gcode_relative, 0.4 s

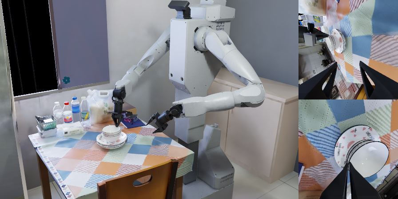R 586 -31 112, 16 13 -98, 88 42 20, 5. L 468 192 152, 46 -58 -67, -42 52 -74, 59. Base. Camera 1305 1521 911, -50 -80 -34, -85 53 0

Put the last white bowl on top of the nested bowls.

T1 G91 G1 X2.8 Y0.7 Z1.6 A0.4 B-0.5 C0.2 S17.2
T2 G91 G1 X0.0 Y0.0 Z0.0 A0.0 B0.0 C0.0 S59.9
